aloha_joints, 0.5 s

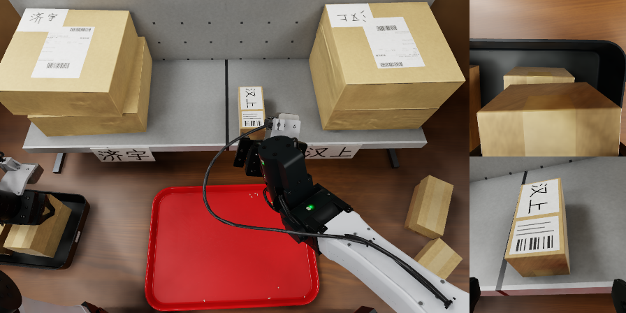R joints 34 80 50 0 22 25, 380 -66 225, 87 15 -47, 4 -97 -22, 92. L joints 45 99 68 -54 10 47, 255 454 100, 20 -7 -98, -6 -100 6, 60. Camera 51 0 784, 46 -1 -89, 1 -100 1
[0.792, 1.728, 1.195, -0.941, 0.177, 0.817, 0.65, 0.590, 1.397, 0.879, 0.004, 0.392, 0.444, 0.99]

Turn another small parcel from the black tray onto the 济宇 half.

[0.438, 1.082, 0.809, -0.695, 0.211, 0.068, 0.21, 0.248, 1.074, 0.458, 0.377, -0.502, 1.071, 1.00]
